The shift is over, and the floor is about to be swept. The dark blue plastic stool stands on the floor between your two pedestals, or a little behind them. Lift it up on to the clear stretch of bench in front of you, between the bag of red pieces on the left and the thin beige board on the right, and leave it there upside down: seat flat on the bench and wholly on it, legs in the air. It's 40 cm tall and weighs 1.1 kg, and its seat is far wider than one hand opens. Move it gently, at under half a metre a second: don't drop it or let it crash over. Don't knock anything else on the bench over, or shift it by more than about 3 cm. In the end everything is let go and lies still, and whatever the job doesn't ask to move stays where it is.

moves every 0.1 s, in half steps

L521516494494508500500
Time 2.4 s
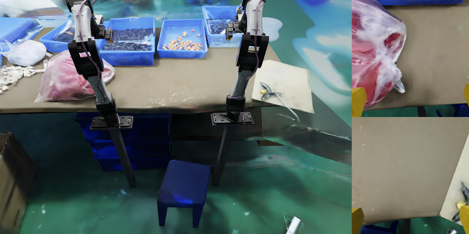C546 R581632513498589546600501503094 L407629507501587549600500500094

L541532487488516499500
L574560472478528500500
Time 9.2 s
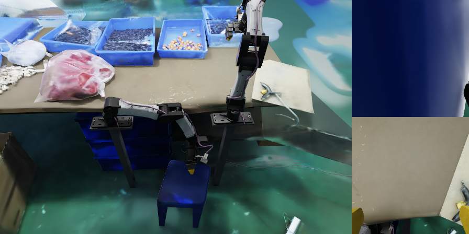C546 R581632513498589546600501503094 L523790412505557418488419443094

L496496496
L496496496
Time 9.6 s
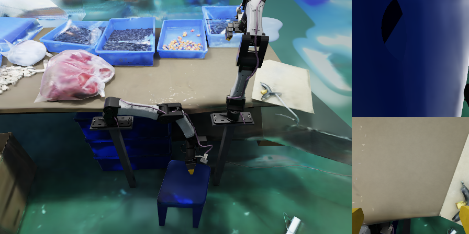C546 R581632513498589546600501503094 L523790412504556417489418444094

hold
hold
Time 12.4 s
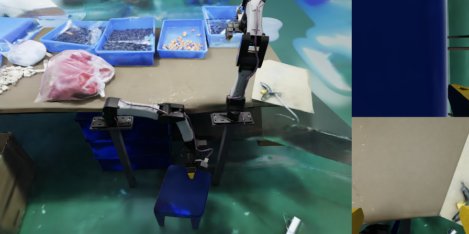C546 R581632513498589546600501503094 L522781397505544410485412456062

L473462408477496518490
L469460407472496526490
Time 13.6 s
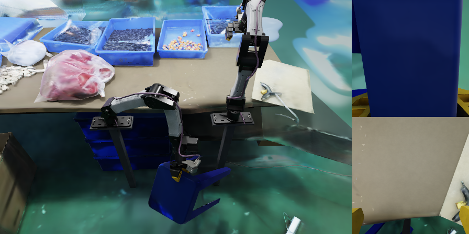C546 R581632513498589546600501503094 L504749380498569427436444448046

L357250425459540535490
L346268436465538537490
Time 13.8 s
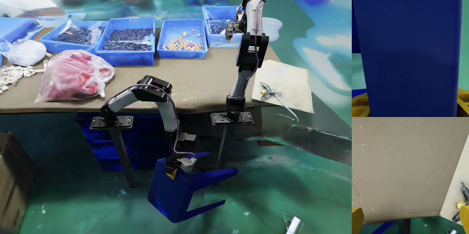C546 R581632513498589546600501503094 L498737377494572430424452457046

L343284452471534538490
L342294464475530538490
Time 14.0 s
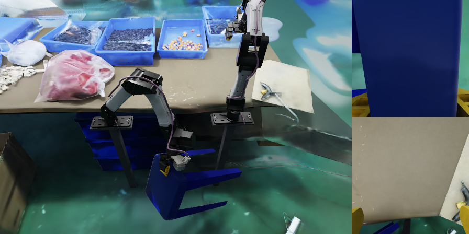C546 R581632513498589546600501503094 L493730376491575434417458463046

L344298468477528536490
L346300470475528534490
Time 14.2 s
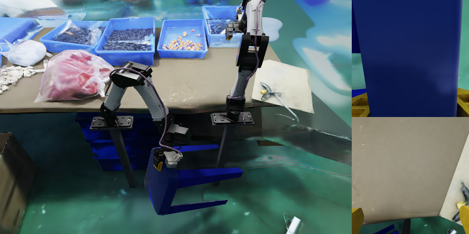C546 R581632513498589546600501503094 L485719377488580442409467474046

L348304472475526532490
L345310476474524530490
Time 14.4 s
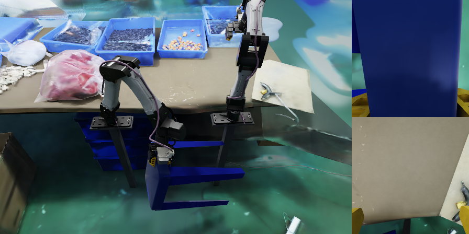C546 R581632513498589546600501503094 L480710378488583446404476485046

L347320484476520530490
L346328492476518528490
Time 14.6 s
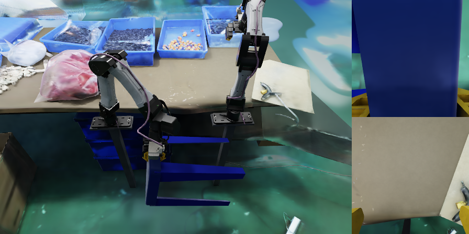C546 R581632513498589546600501503094 L474701379489586450401485495046

L349338502478514528490
L351346509476514524490
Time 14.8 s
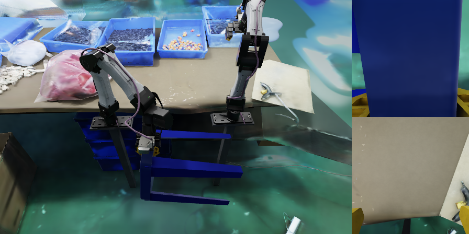C546 R581632513498589546600501503094 L469693381492588453400493504046

L356352515474512522490
L360360517473512518490
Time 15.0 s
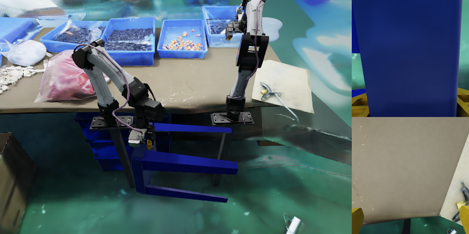C546 R581632513498589546600501503094 L463685384495589455401501512046

L366368520471510516490
L372376522469512512490
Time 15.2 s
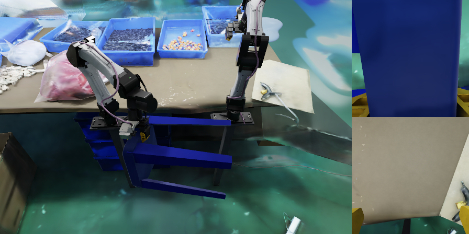C546 R581632513498589546600501503094 L459678388500590456402509519046

L378386523465512507490
L382394523461514505490
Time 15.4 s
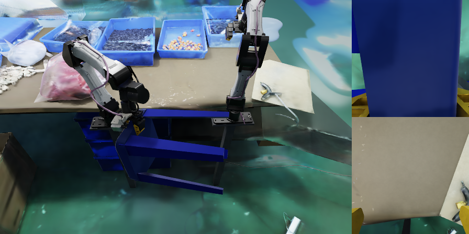C546 R581632513498589546600501503094 L454672393505590456405518525046

L394396516454516496490
L407398509449518488490
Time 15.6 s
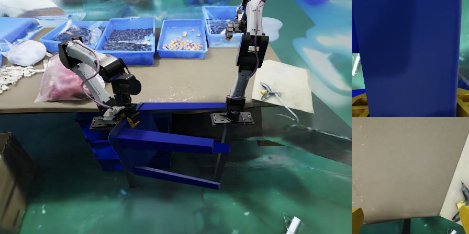C546 R581632513498589546600501503094 L450667398511588454409528532046

L418398500445520482490
L430396495442520475490
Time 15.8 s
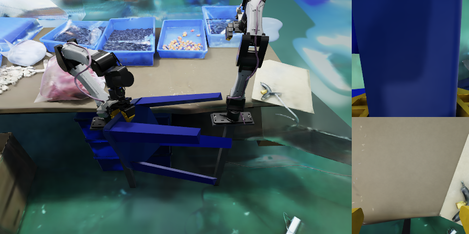C546 R581632513498589546600501503094 L447663402518586452416539537046

L437394487442520471490
L441392481440522467490
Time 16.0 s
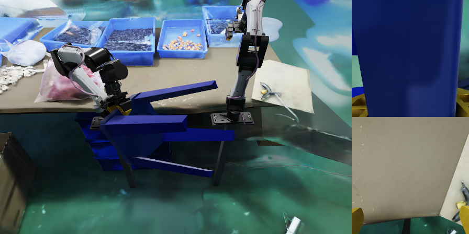C546 R581632513498589546600501503094 L445660405526582449423549540046

L444390474440522467490
L448386468438522467490
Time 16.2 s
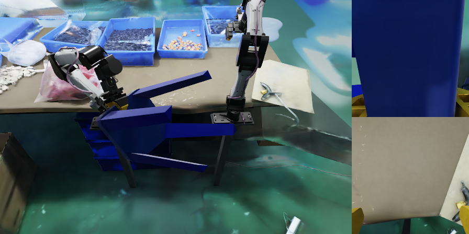C546 R581632513498589546600501503094 L443658409533579448431558543046

L453388458438522471490
L458386453438520475490
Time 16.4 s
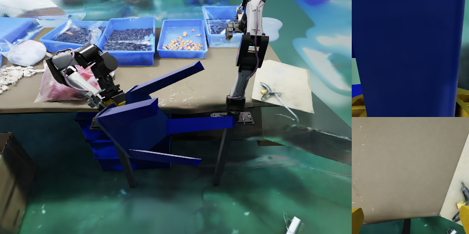C546 R581632513498589546600501503094 L441656411539576447437563545046

L462390443437520485490
L467394437436518493490
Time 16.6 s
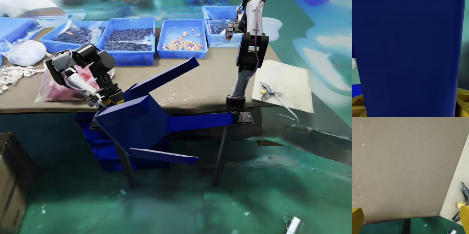C546 R581632513498589546600501503094 L441656412540575447440565547046

L469396435436516497490
L469394431434516499490
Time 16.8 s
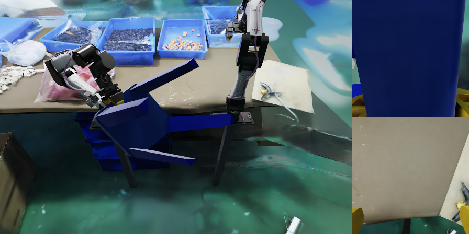C546 R581632513498589546600501503094 L440656412540576448440564548046

L469392431432514499490
L473392432432514499490
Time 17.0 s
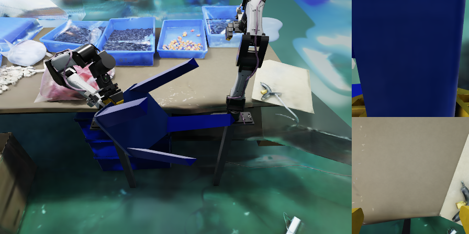C546 R581632513498589546600501503094 L440656412541575448441565547046

L473394432432514499490
L473404430436516501490
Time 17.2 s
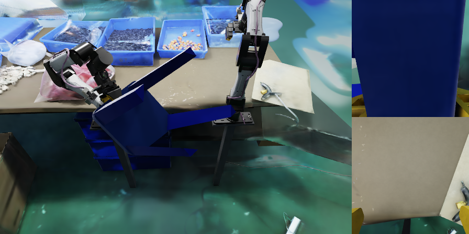C546 R581632513498589546600501503094 L440651412544570444443570542046

L475426434443518506490
L479444436451518510490
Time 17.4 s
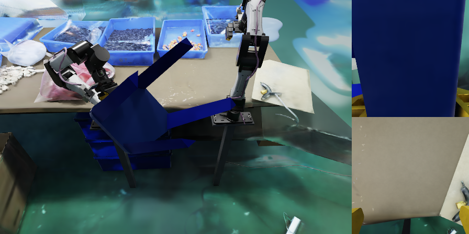C546 R581632513498589546600501503094 L439649410544566440443573539046

L482456442459518511490
L488458449463516507490
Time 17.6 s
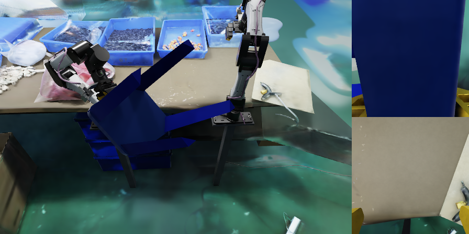C546 R581632513498589546600501503094 L438648409542566437440572536046

L494458453468516502490
L497460458472516496490
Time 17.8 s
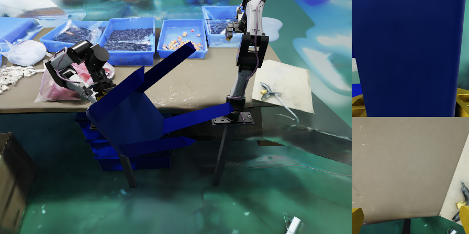C546 R581632513498589546600501503094 L437648408540565435438571533046

L501460460475518492490
L505462464479516488490
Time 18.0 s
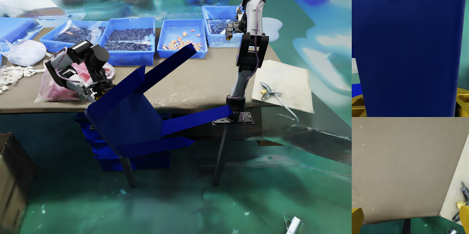C546 R581632513498589546600501503094 L436648407537564433436570532046

L507464466481516486490
L510466473485512483490
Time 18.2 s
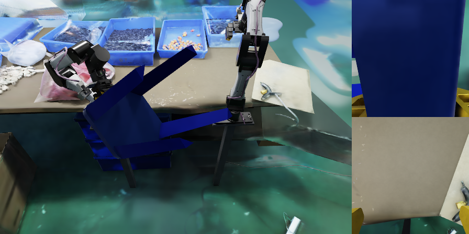C546 R581632513498589546600501503094 L435647406535564432436570532046

L516466477485510481490
L522466480487506481490
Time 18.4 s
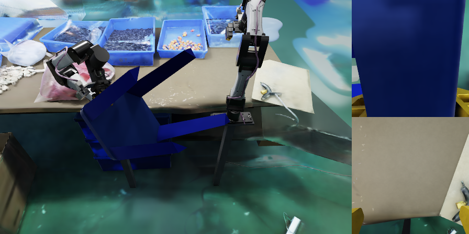C546 R581632513498589546600501503094 L433647405532563429437570533046

L527468484487500481490
L529472488492500479490
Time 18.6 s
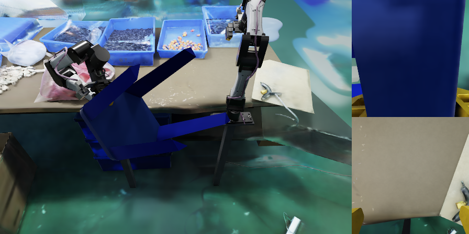C546 R581632513498589546600501503094 L433646405532562428437570533046

L527472488492500479490
L527472488492500479490
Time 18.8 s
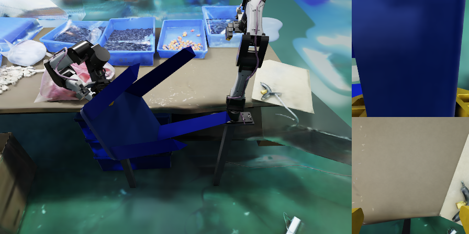C546 R581632513498589546600501503094 L434646405532562428437571533046

L525472488491500481490
L525472488491500481490
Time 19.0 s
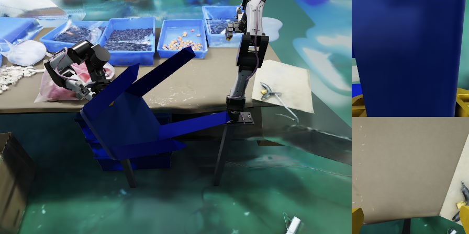C546 R581632513498589546600501503094 L434646405532562428437571533046

L519462493492500475490
L512452499490500467490
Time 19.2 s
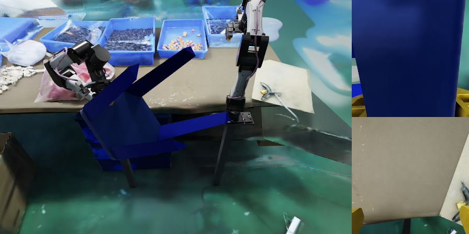C546 R581632513498589546600501503094 L434646405533562428438571533046

L508430507488498453490
L501410514487496439490
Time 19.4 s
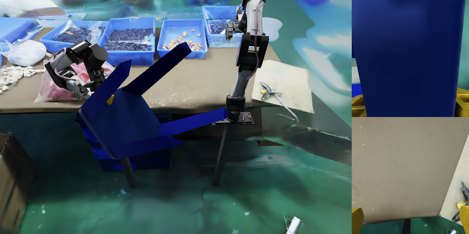C546 R581632513498589546600501503094 L433645406535559428442575533046

L495388518485494429490
L490372519486492421490
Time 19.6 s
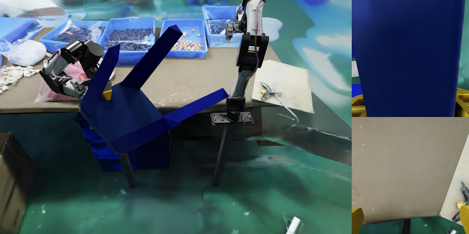C546 R581632513498589546600501503094 L432641408546554429449581529046

L479364514488496417490
L473362510490498417490
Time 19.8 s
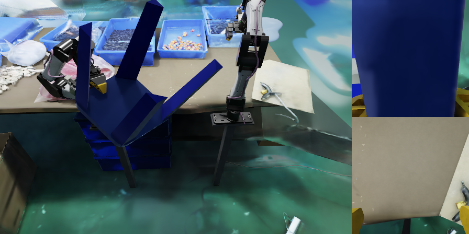C546 R581632513498589546600501503094 L430635410555545429463589527046

L467362508490496421490
L465362509490492423490
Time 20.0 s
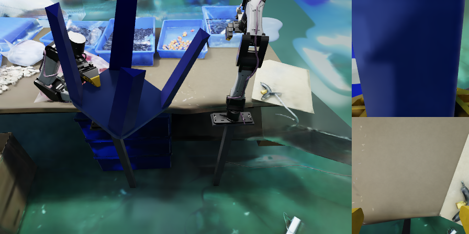C546 R581632513498589546600501503094 L427628411562536430475593526046

L457362509490490425490
L451358510490488427490
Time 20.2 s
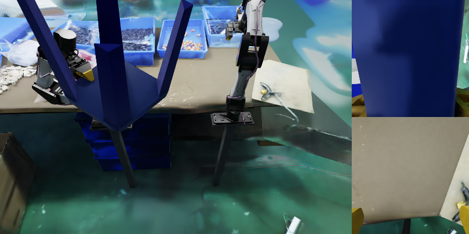C546 R581632513498589546600501503094 L423622412568527431487596524046

L447356510489484429490
L443356512491482429490
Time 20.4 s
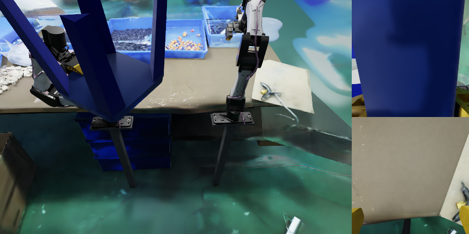C546 R581632513498589546600501503094 L418615412572517433498597523046

L443360514491474433490
L446362520489466435490
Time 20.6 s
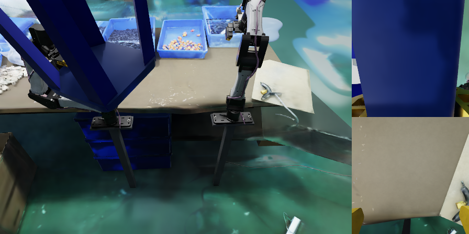C546 R581632513498589546600501503094 L413608412576507436509597522046

L458366529487454439490
L469370538482444442490
